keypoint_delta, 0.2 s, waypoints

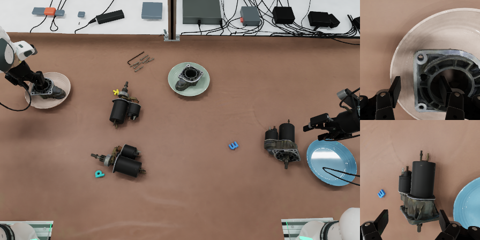R 508 800 364, -48 88 6, 85 48 -22, 81. L -620 902 619, -1 100 -1, 100 1 7, 58. Camera 951, 3 89 46, 100 -3 0

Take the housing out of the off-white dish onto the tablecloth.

R500500500496497501504502499 L501506501498499501507501502
